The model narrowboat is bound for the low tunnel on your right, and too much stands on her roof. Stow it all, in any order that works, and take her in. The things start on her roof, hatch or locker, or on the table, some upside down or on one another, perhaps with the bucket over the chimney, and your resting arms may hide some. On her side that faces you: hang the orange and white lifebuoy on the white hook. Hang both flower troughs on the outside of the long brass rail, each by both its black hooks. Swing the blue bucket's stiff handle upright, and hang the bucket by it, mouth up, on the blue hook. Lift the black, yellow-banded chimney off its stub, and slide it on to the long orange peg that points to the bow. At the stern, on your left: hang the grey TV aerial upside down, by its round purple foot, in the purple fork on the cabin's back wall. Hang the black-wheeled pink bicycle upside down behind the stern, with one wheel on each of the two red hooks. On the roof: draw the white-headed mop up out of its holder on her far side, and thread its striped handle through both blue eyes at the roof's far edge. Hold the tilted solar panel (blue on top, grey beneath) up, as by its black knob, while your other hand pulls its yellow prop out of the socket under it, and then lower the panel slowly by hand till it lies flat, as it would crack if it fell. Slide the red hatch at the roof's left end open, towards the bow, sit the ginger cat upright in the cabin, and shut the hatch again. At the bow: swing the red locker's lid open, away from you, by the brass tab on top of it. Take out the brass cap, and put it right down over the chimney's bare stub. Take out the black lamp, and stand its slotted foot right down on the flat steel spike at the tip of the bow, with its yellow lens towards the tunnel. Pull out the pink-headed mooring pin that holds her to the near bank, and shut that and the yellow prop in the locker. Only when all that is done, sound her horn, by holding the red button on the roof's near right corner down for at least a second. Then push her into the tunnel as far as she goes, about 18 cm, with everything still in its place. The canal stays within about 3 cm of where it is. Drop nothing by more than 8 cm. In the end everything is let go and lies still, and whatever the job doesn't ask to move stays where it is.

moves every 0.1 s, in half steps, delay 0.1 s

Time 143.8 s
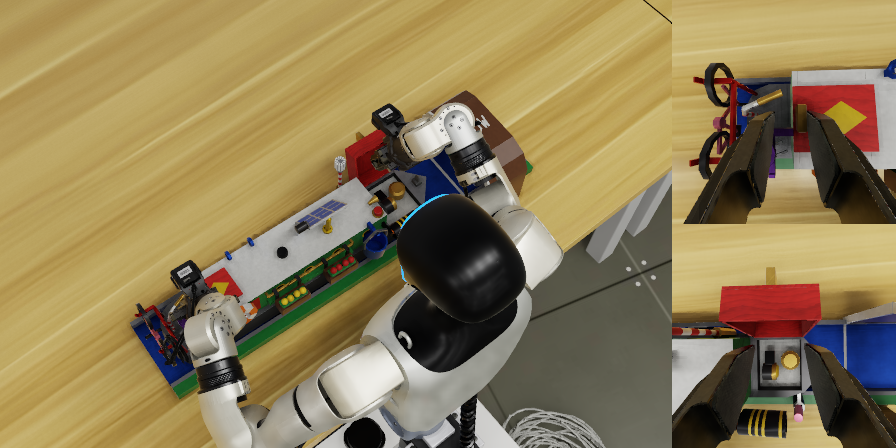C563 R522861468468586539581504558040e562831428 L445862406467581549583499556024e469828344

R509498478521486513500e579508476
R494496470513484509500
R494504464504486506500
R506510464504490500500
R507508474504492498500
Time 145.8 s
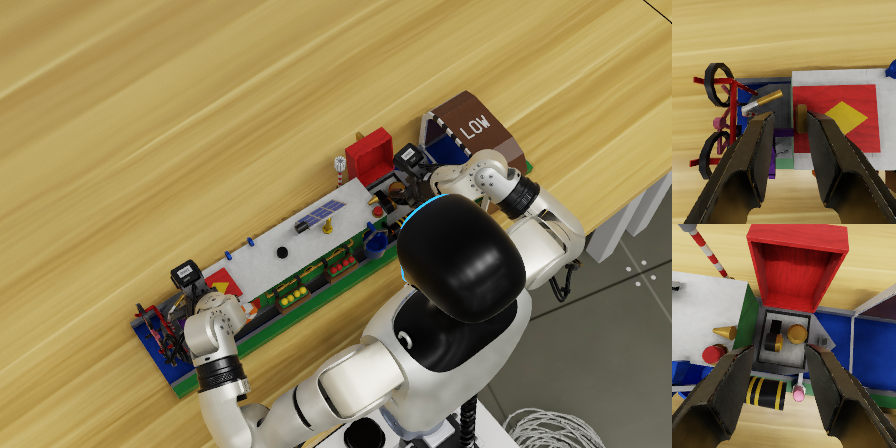C563 R526862456456578544571500571040e582832421 L445862406467581549583499556024e469828344

hold
R500502500500484496500 L502488500
R500504502500468492500 L506476500
R502504506501458490500 L508460494
R500506506499456490500 L507446490
R498504506499456490500 L506458496
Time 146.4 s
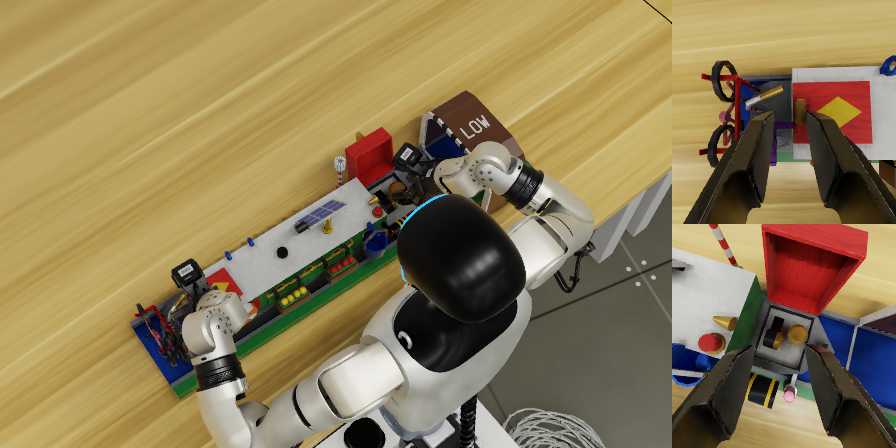C563 R526863456452581535556498583040e584828424 L445859404466582546582502558024e469827345

R496504506500456492500 L512476507506506496500
R498504506500456492500 L511490509504504498500
R500504508499458490500 L508492508
R501504510499458490500 L508496508
R503506510499456490500 L509496510506504496500
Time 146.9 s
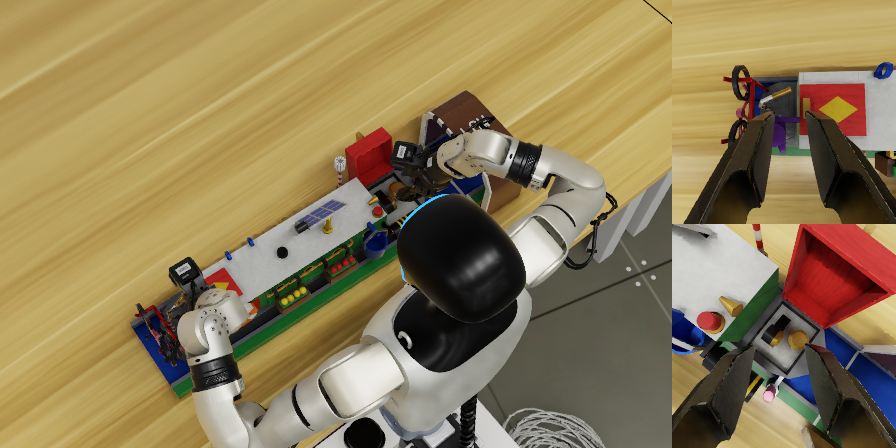C563 R526864457449585514521496598040e585816431 L445856403465582546582502558024e468826344

R505508512501456490500 L506496508504504498500
R505506514501456490500 L502496504
R507506516501458490500
R509506520503458490500
R511506521503456490500
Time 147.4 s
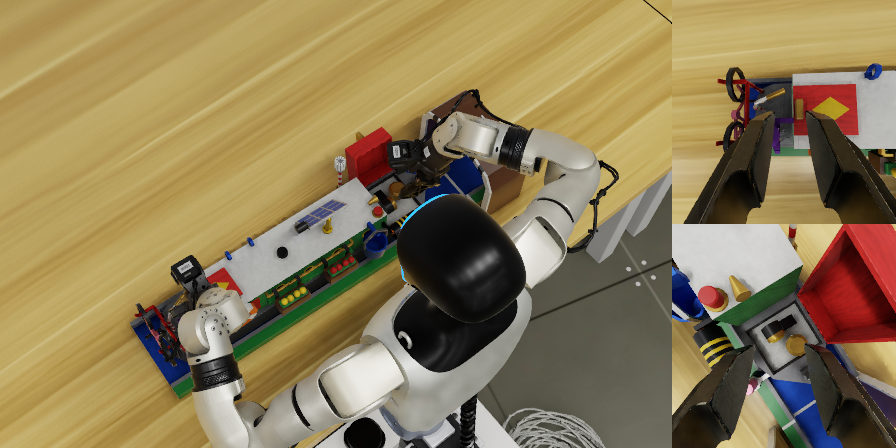C563 R526865459453588497487497599040e582812435 L446855404466581548582501557024e468826344

R509506522503456490500
R509508522501456490500
R509508524501458490500
R509504520502472492500
R509502520502482494500
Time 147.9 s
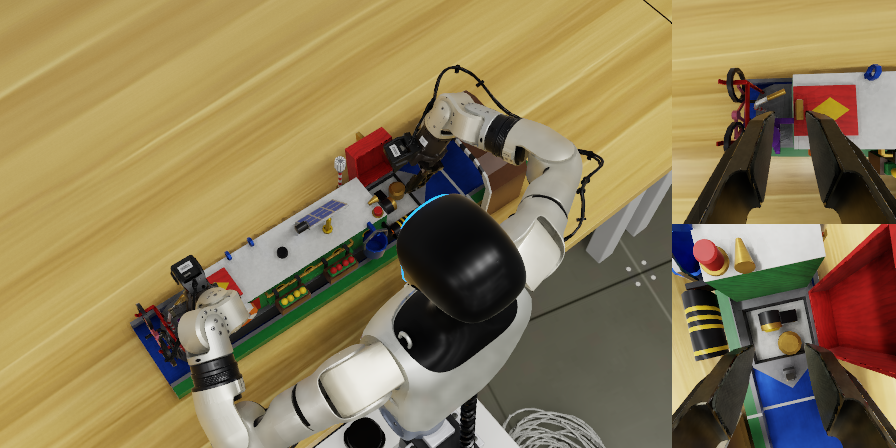C563 R527868461461591483458499591040e576812438 L446855404466581548582501557024e468826344

R505500520502484496500
R503500524504482498500
R505500524504482498500
R505500522502484498500
R503496518502492498500
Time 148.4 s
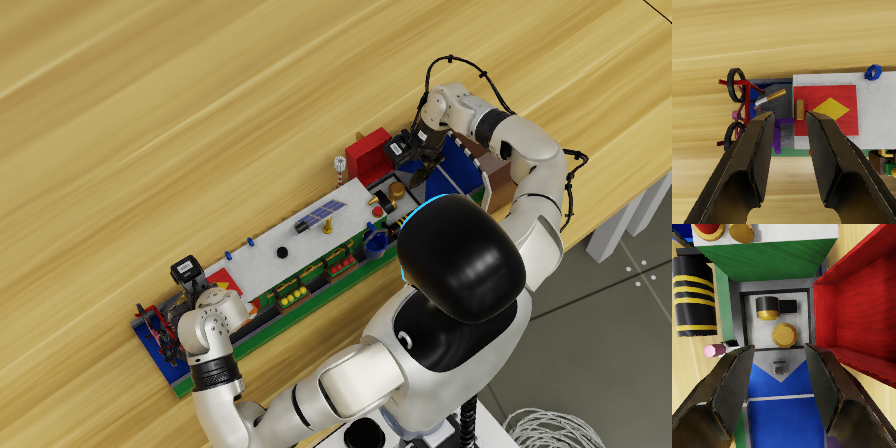C563 R528869464467592478445501583040e571813439 L446855404466581548582501557024e468826344

R503494514
R501492510
R498492508
R496492508
R498492506
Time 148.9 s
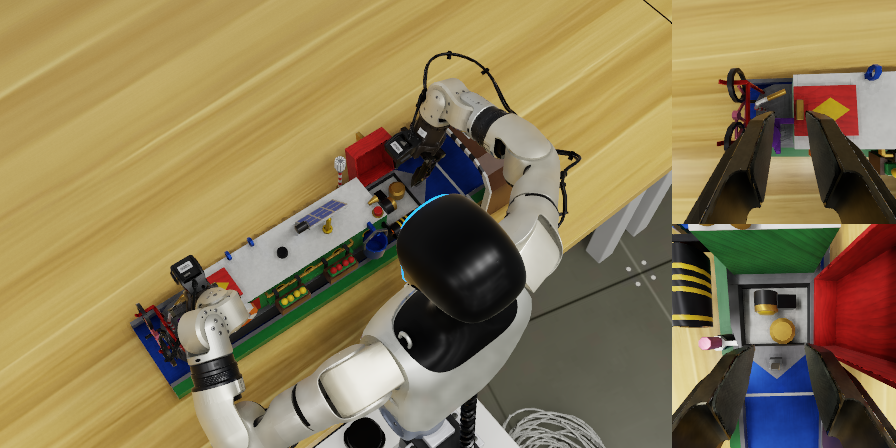C563 R529869465469592477443501582040e569813439 L446855404466581548582501557024e468826344

R498494506
hold
hold
hold
hold
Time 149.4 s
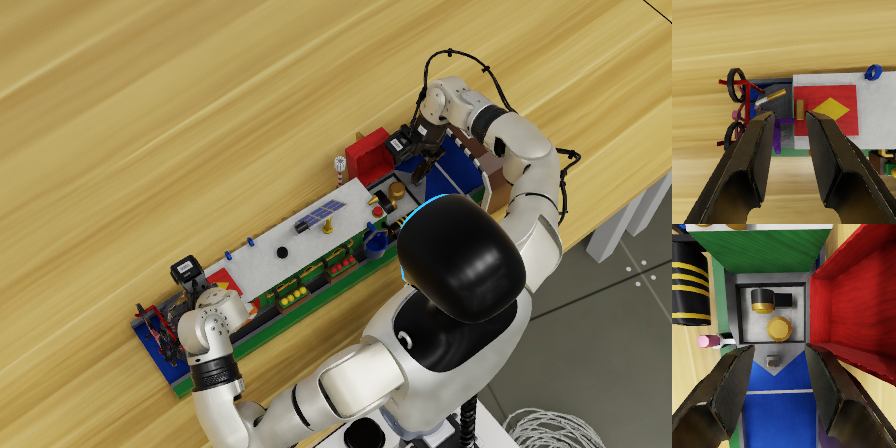C563 R529869466469592478443500582040e568813439 L446855404466581548582501557024e468826344

R494516494
R489530491
R489538491
R498528494
R502516498
R506508498
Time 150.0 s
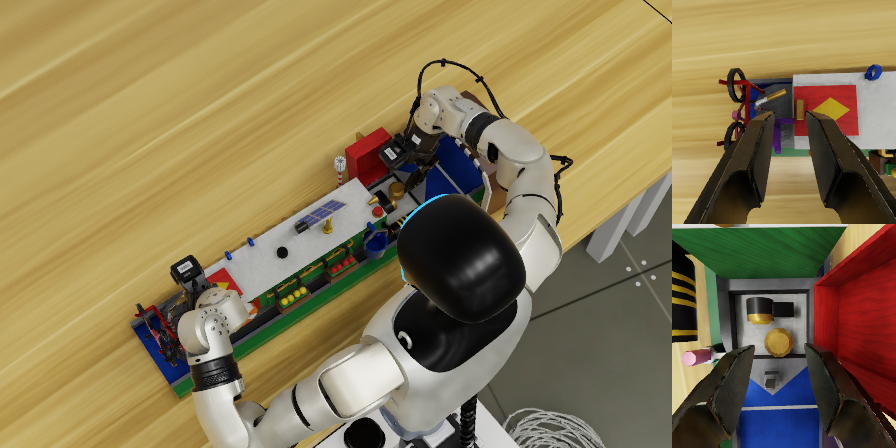C563 R526873465468592478443500582040e566815439 L446855404466581548582501557024e468826344

R502514496
R500520494
R500522496
R502522496
R502518496
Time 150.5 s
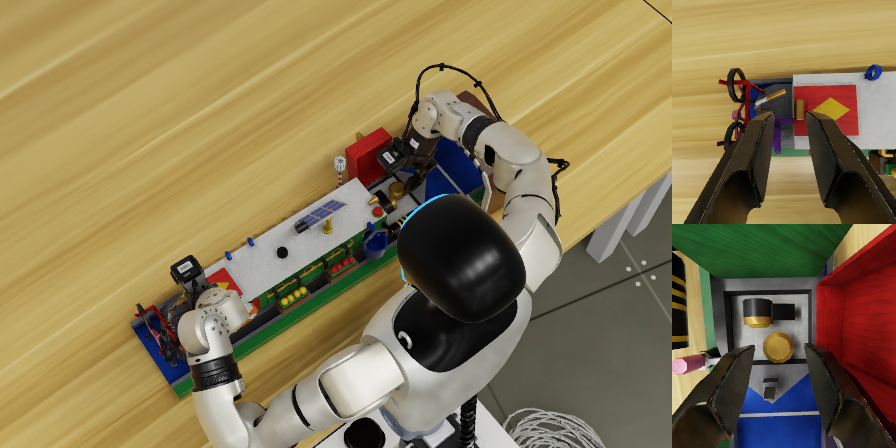C563 R525876464468592478443500582040e565816439 L446855404466581548582501557024e468826344

R500518496
R500520494
R502520494
R504512498
R506508498
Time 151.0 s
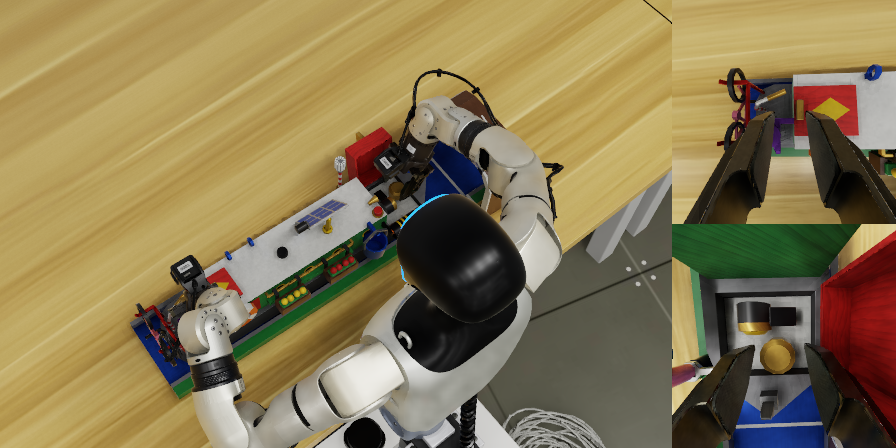C563 R524878463468592478443500582040e563818438 L446855404466581548582501557024e468826344

R506506498
R504506496
R504506496
R502504498
hold
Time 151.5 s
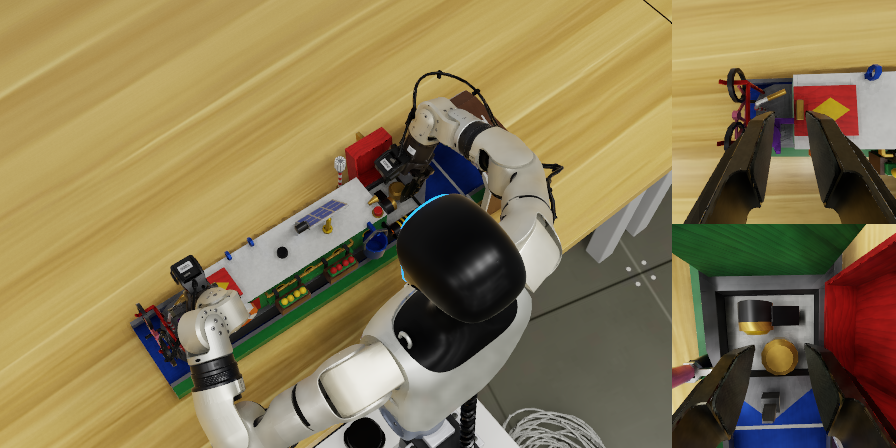C563 R525879463469592478443500582040e563818438 L446855404466581548582501557024e468826344

hold
hold
hold
R500500500500500502479
R500500500500500502479
R500500500500500502488
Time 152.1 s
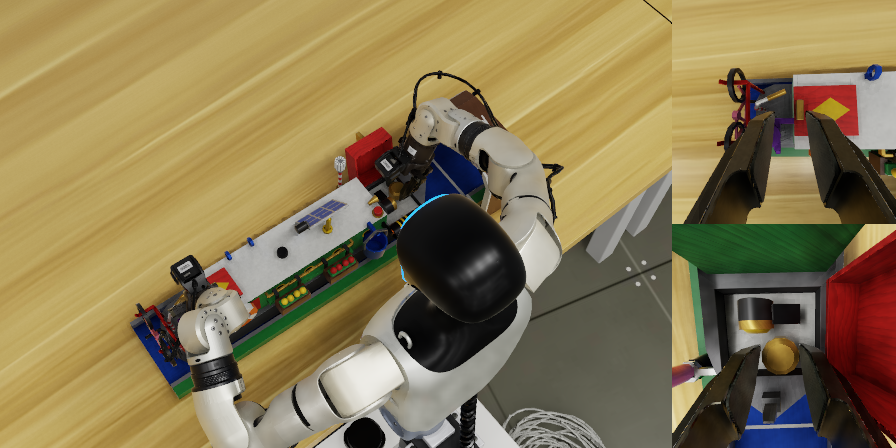C563 R525879463469592478443500582028e564817438 L446855404466581548582501557024e468826344

R500500500500500500492
R500500500500500500492
R500500500500500500492
R500472500
R500446498
R489420487500494506490
R483408477501488512490
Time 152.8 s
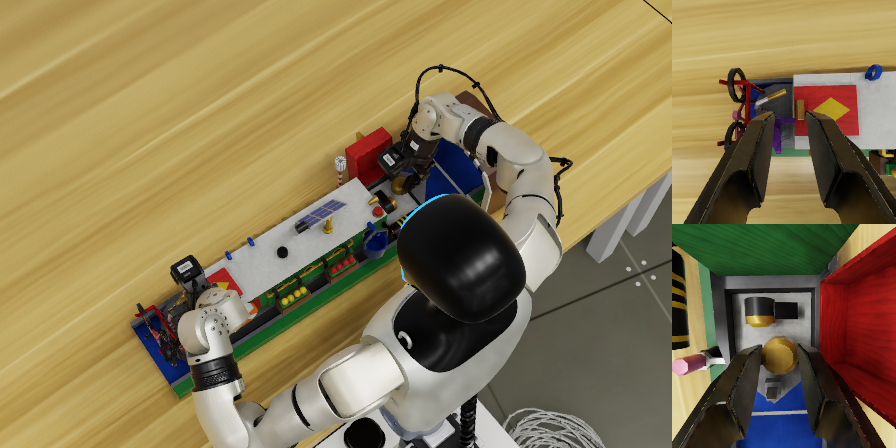C563 R526872464469593479443500582028e568814439 L446855404466581548582501557024e468826344

R470396460503476522490
R465388450505470528490
R459392442505470528490
R453402436503474524490
R447426437503482518490
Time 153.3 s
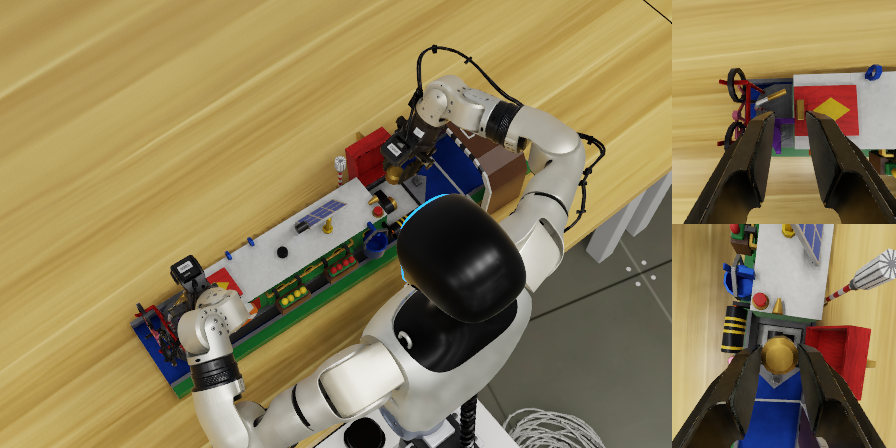C563 R521851454460588475429488570028e576806439 L446855404466581548582501557024e468826344

R443442441503490514490
R454462454500496508490
R450474455500504504490
R441484453500508502490
R441490451500508500490
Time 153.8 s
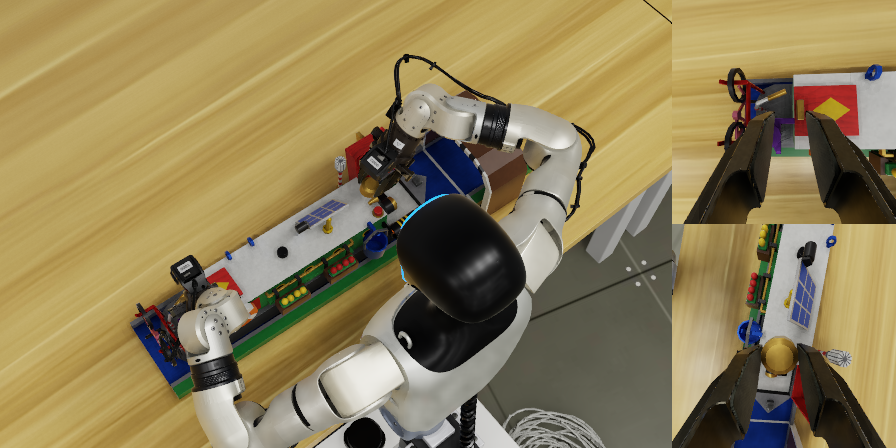C563 R509843442456586475428483567028e572804440 L446855404466581548582501557024e468826344

R443496453500510496490
R443498453500512496490
R443498453500514496490
R443500453500514494490
R441500453500514494490
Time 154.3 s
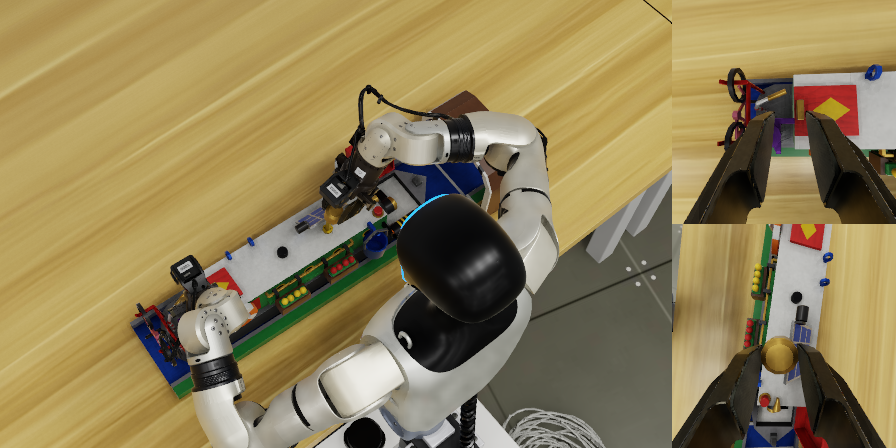C563 R497843431457587477431485571028e560806442 L446855404466581548582501557024e468826344

R446500459500514494490
R446506467500516494490
R442510469500514494490
R449516481498514492490
R458522494500512492490
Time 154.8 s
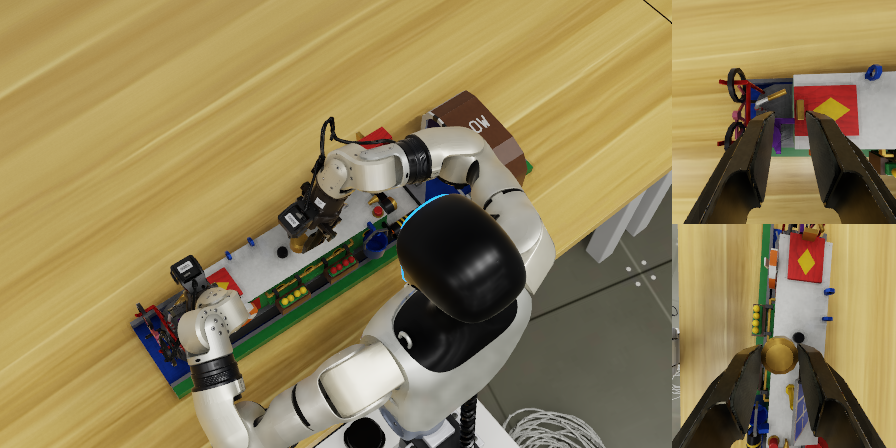C563 R483845420460589478437491577028e542807437 L446855404466581548582501557024e468826344

R470528510500510492490
R475530515500508494490
R483528523500506494490
R487526519498502494490
R491522518
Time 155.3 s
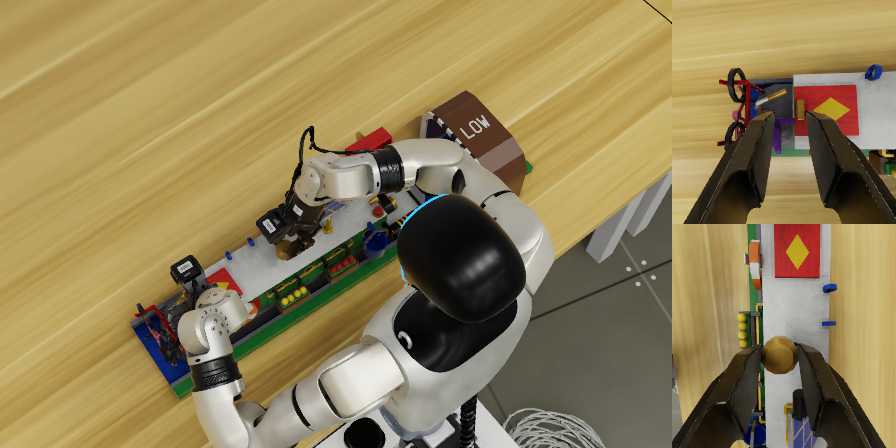C563 R479853423466591479442497582028e536809434 L446855404466581548582501557024e468826344

R491510511
R490506507500498500490
R492508504500500498490
R492510506
R492508508500500498490
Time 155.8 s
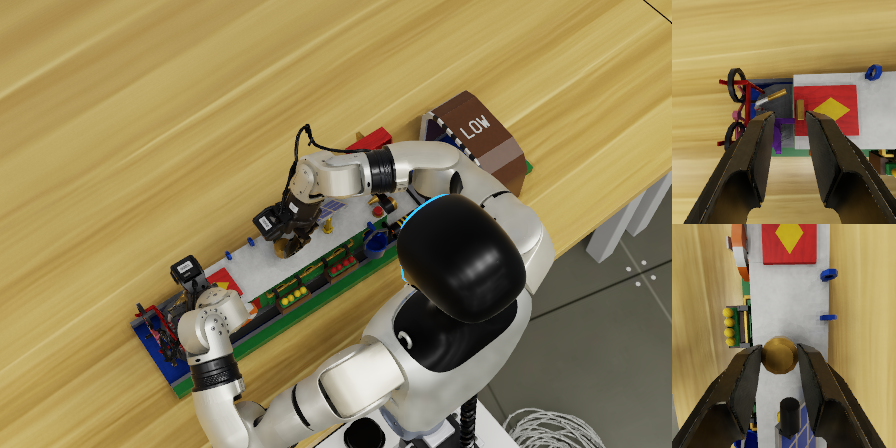C563 R478856425467592478443499582028e535809433 L446855404466581548582501557024e468826344

R492508508
R494508506
R494500504
R494498498
R496496498
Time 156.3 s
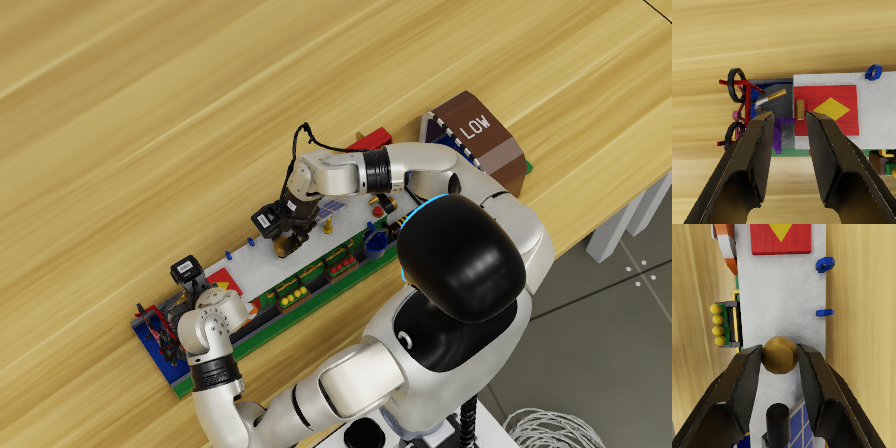C563 R478859427468592478444501583028e535810433 L446855404466581548582501557024e468826344

R496496498
R496496498
R496496498
R496496498
R496496498
R496496498
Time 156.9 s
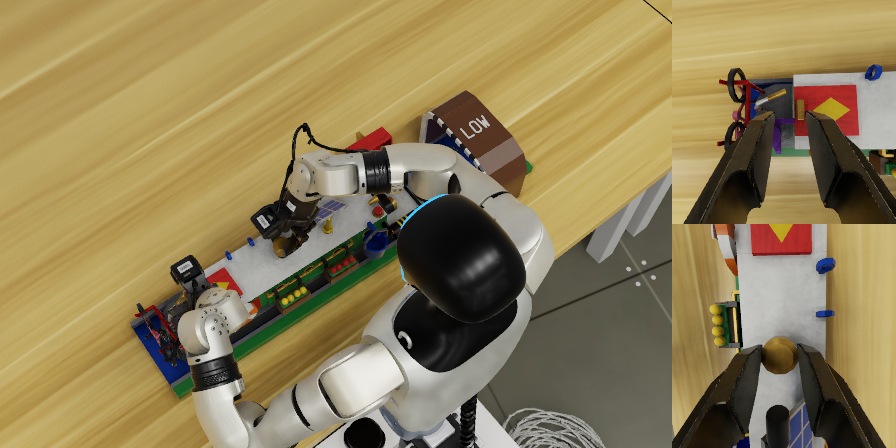C563 R478859427468592478443500582028e534810433 L446855404466581548582501557024e468826344

hold
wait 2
R502502500500500498490
R502502502
R502504502
hold
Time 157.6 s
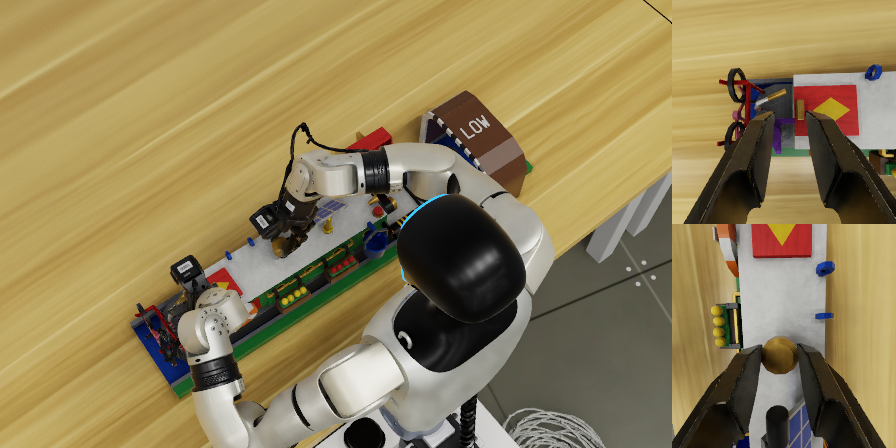C563 R477858427468592478443500582028e534809432 L446855404466581548582501557024e468826344

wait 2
R502504500
R502508500
R502510500
R502510500
R502510500
R502510500
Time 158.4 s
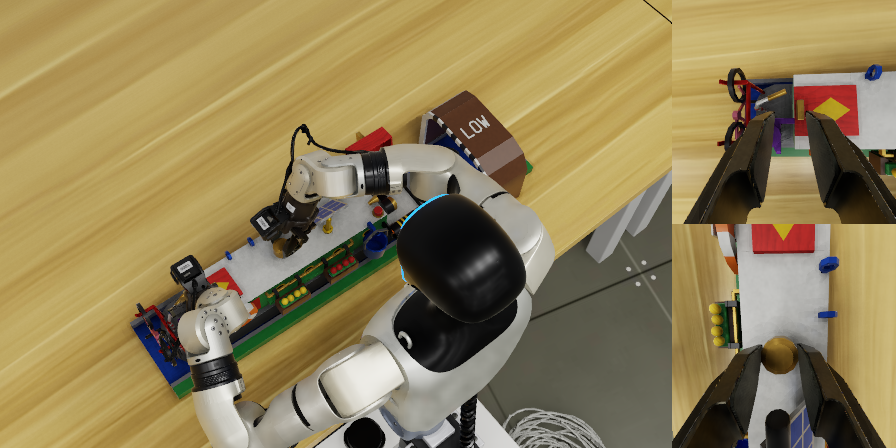C563 R478860426469592477442501582028e534810432 L446855404466581548582501557024e468826344

R502512500
R502514500
R500514500
R500514500
R502516500
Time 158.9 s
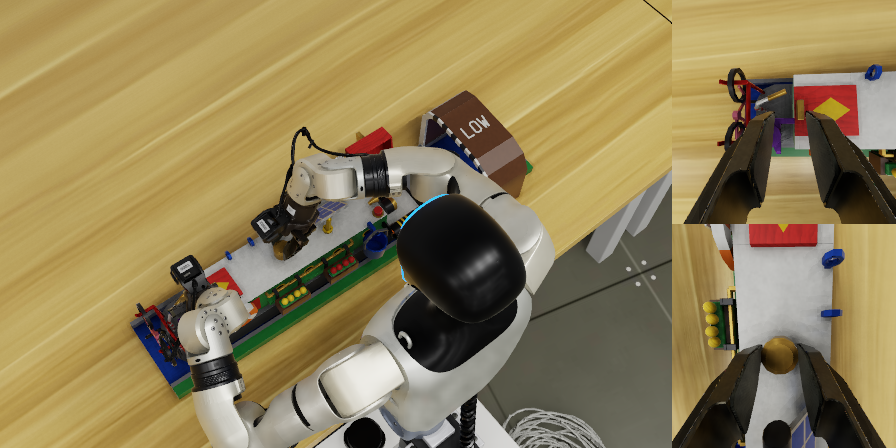C563 R478862426469592478442500582028e534811432 L446855404466581548582501557024e468826344

R502516500
R502512500
R500500500
hold
hold
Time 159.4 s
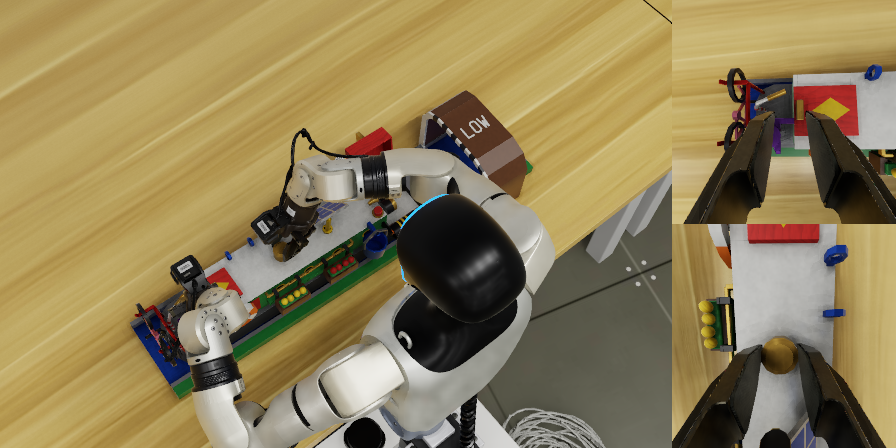C563 R478863427469592477442500582028e534812432 L446855404466581548582501557024e468826344

hold
hold
R500500500500500500514
R500502500500500500512
R500500498498500500508
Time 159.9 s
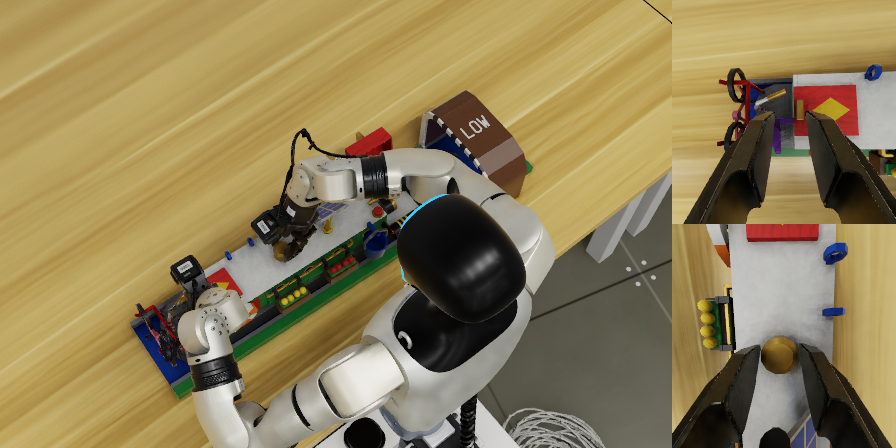C563 R478863427469592478442500582039e534811432 L446855404466581548582501557024e468826344

hold
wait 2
R508476506
R519452511
R535450518504498504515
R547460522508494506515
